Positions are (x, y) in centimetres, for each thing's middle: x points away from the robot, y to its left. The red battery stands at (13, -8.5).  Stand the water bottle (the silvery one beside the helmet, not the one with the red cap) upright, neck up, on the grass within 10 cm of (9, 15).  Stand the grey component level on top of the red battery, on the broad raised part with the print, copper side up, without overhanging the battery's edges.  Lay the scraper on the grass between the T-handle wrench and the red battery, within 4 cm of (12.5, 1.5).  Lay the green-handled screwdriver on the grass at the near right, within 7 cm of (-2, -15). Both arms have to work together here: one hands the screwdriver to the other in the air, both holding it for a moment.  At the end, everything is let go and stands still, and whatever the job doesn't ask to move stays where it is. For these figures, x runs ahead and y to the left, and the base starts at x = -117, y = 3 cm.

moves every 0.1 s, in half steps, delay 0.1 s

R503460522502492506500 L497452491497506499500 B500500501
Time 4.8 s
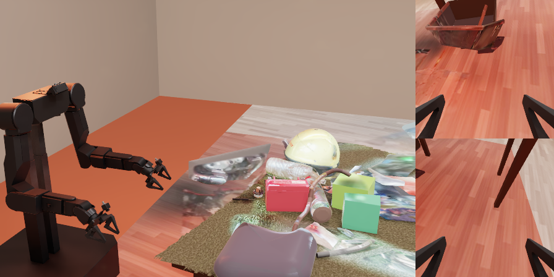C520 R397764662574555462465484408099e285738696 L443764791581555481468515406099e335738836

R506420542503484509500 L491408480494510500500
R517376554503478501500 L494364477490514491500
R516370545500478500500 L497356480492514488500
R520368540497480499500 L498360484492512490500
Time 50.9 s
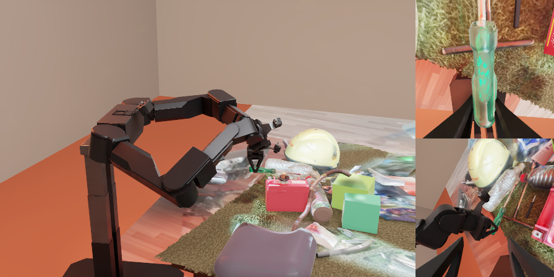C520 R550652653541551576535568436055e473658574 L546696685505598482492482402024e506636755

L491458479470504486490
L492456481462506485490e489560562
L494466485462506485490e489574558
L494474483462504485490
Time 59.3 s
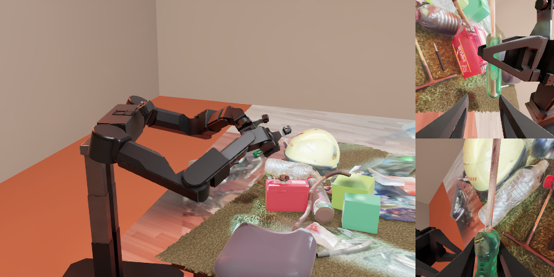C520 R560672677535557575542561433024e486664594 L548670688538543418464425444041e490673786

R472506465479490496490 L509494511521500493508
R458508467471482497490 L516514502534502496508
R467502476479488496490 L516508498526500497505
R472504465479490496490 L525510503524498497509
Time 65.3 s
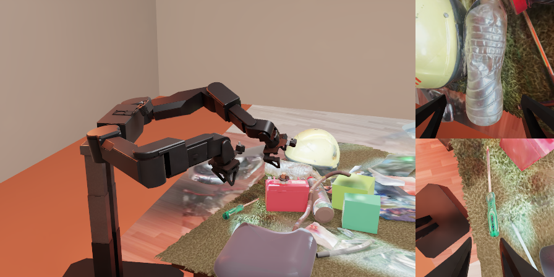C520 R516684627521595521569501428035e452629560 L575691700544584532464549421095e505625738

R492496499e492486499 L502492502
R491498495 L502494502
R490502499
R490504499
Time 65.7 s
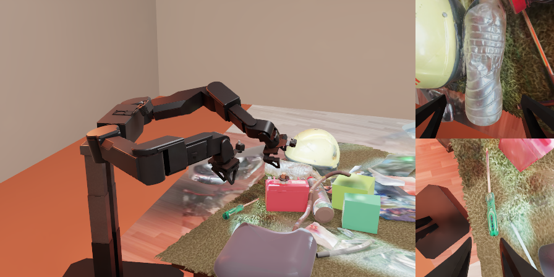C520 R516683627522595521569500428035e452627560 L575691700545583533464550421095e505624738

R494504499
R496502497
R498502498
hold
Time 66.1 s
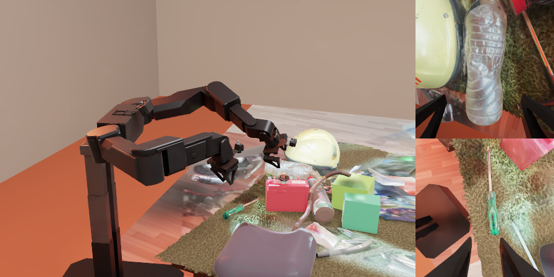C520 R515683626522595521569501428035e451627560 L576690700545583533464550421095e505625738

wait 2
L513526508
L528550517
L525560521
L525568521500496502500
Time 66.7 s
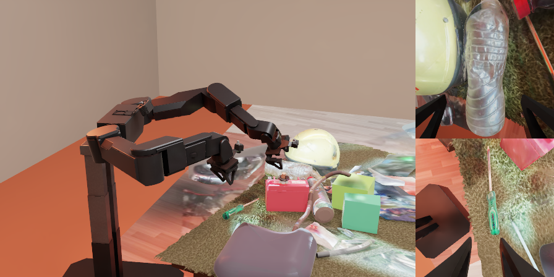C520 R515683626522595521569501428035e451627560 L579696702545583532464550421095e506628737

L532564514
L528554515
L518544514e508546499
L515530510e506538503
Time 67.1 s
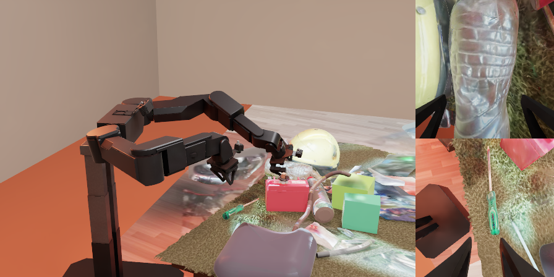C520 R515683626522595521569501428035e451627560 L585705705548581533464552423095e508636736

L504524501494496503500
L501514506
L500506500498498500460
L498506500500500502460
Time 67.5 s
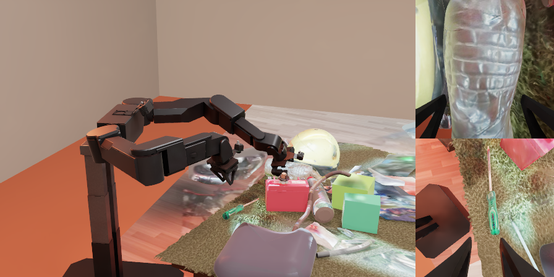C520 R515683626522595521569501428035e451627560 L586707706547582533465551421082e508639736

L498506500500500502469
L500506502498498500474
L500506502498500500474
L498506500500500502474
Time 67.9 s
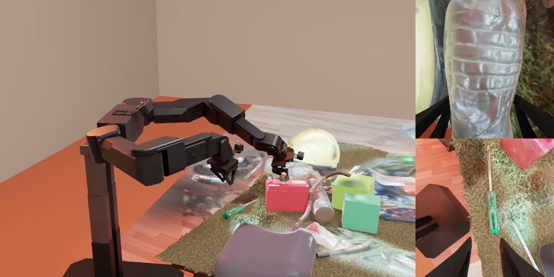C520 R515683626522595521569501428035e451627560 L586707705547582532465551421077e508639736

L493480495
L489456495
L489432489
L490416483
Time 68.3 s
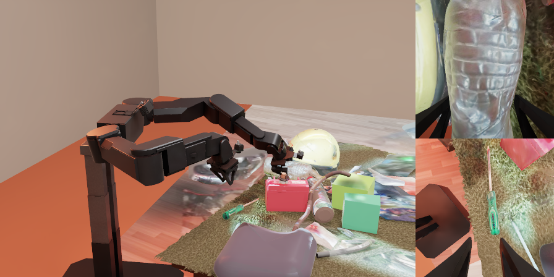C520 R515683626522595521569501428035e451627560 L584703705545583533464551422077e508636737

L495442493
L498476498
L496496502
L496498502
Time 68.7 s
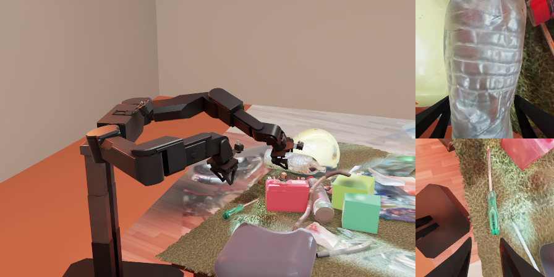C520 R515683626522595521569501428035e451627560 L584695703547582533465551422077e507631737

L496498500
L496498500
L496498500
hold
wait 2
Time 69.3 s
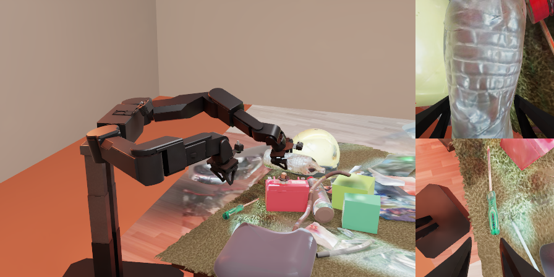C520 R515683626522595521569501428035e451627560 L583696703546582532465551422077e507631739

hold
L500490498490504487490
L501482496481508476490
L495480495477510475490
L497476490478512472490
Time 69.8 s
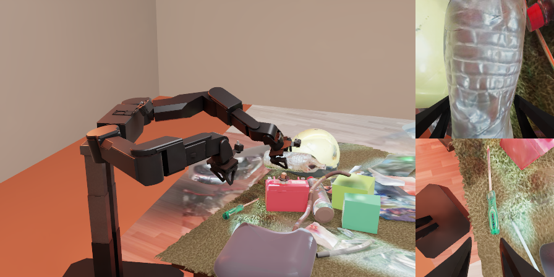C520 R515683626522595521569501427035e451627560 L584693704558578522469546417077e506632745

L492482485478514472490
L490488485477512475490
L488496487477512477490
L492494487479512474490
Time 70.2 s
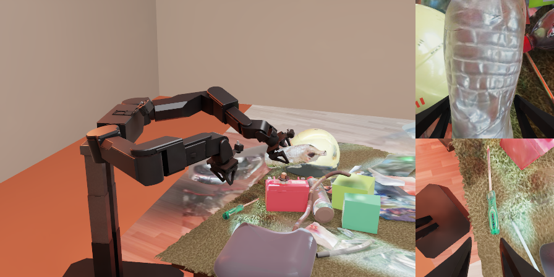C520 R515683626522595521569501427035e451627560 L584688702574567505472538412077e505635756

L493494489479512474490
L493494489478510472490
L493498493477510475490
L493500489477512475490e489564540
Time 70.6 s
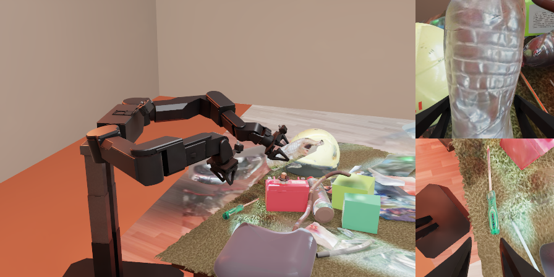C520 R515683626522595521569501427035e451627560 L584685700586550490472529409077e503643765

L495498495479510474490e489568538
L493504493477510477490
L495504495477510475490
L495502495476508473490
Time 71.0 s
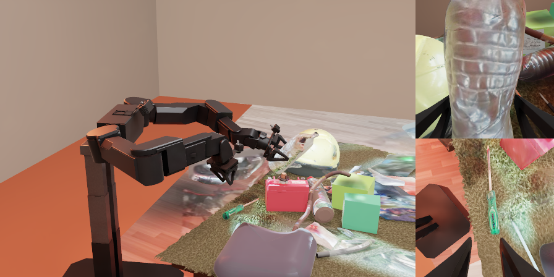C520 R515683626522595521569501427035e451627560 L584684699593529476470520407077e501655771

L496506499479508474490
L496510497479508474490
L498508500476508473490
L500514502479508474490
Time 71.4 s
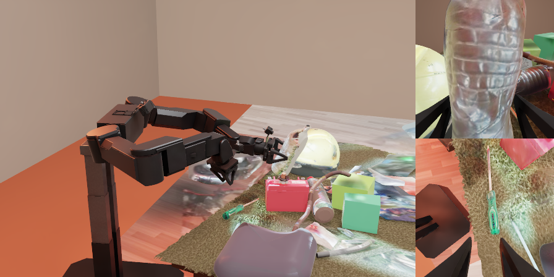C520 R515683626522595521569501427035e451627560 L582683696594504465465510407077e498666775

L505516509479504476490
L512516515479502474490
L511518509479502476490
L509524507481502478490
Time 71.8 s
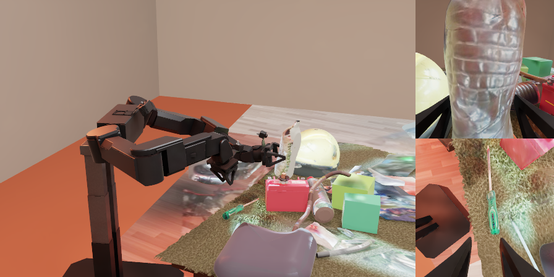C520 R515683626522595521569501427035e451627560 L582684698590480462462502408077e495676775

L505532495490502487490
L508544497498500496490
L506538499e492532487
L506538499e492532487
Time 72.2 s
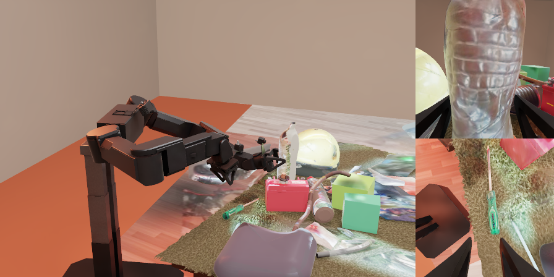C520 R515683626522595521569501427035e451627560 L582689698587471461460501409077e494682774

L504526498
L503514494
L503514494502498502524
L501514494502498502524
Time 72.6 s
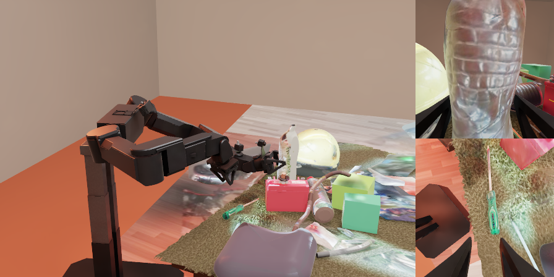C520 R515683626522595521569501427035e451627560 L582690698588471462460500408079e493684773

L501514494502500502520
L501512494
L501510496
L500504498
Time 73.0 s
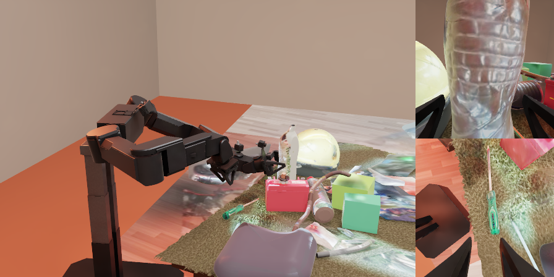C520 R515683626522595521569501427035e451627560 L583692698588472462460500408098e493684773

hold
hold
hold
L477494509
L452490520
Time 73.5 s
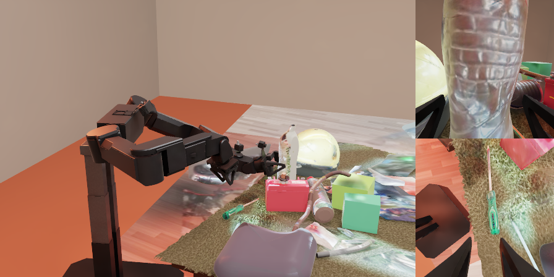C520 R515683626522595521569501427035e451627560 L582692698589473463462501407098e492685775

L432476521
L439466526
L448460517
L440452518
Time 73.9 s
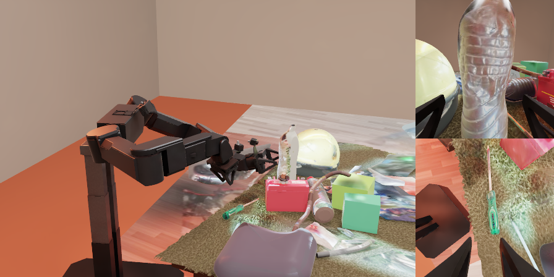C520 R515683626522595521569501427035e451627560 L572689702589473463461501408098e488684782

L429446525
L448456519e473496540
L474472503498504496500e484504516
L492494499
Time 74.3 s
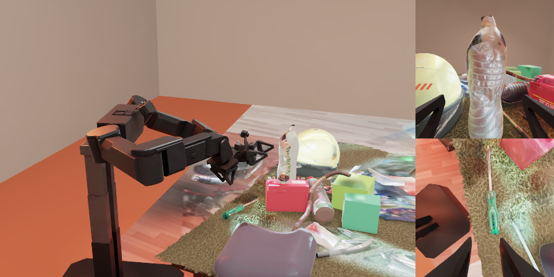C520 R515683626522595521569501428035e451627560 L564683707589472463462501407098e484683788

L493494495
L493492495
L493492495
L494494497
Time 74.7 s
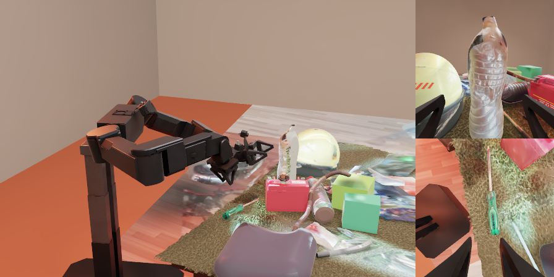C520 R515683626522595521569501428035e451627560 L564683707588472463461501408098e484683789

L496496499
hold
hold
hold
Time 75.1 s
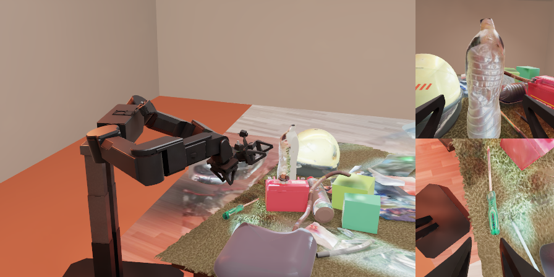C520 R515683626522595521569501428035e451627560 L563683706588472462461501408098e484683789

hold
hold
hold
hold
